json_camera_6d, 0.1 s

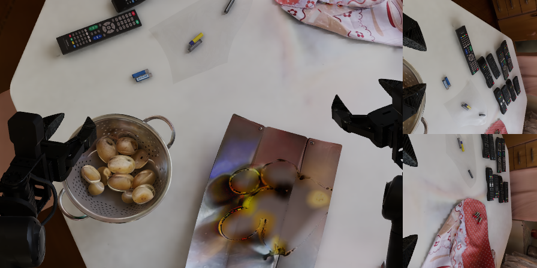R 318 -103 1048, -28 -61 74, 94 -34 8, 95. L -257 -32 1028, 17 -57 81, 98 14 -11, 51. Camera 1210, 0 -22 -98
{"right": {"position": [0.318, -0.103, 1.048], "rotation": [-0.206, -0.718, -0.664, 0.938, -0.339, 0.075], "gripper": 0.095}, "left": {"position": [-0.257, -0.032, 1.028], "rotation": [0.054, -0.811, -0.582, 0.984, 0.143, -0.108], "gripper": 0.051}}

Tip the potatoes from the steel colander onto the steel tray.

{"right": {"position": [0.318, -0.103, 1.048], "rotation": [-0.206, -0.718, -0.664, 0.938, -0.339, 0.075], "gripper": 0.095}, "left": {"position": [-0.278, -0.024, 1.021], "rotation": [0.095, -0.859, -0.503, 0.963, 0.206, -0.171], "gripper": 0.044}}
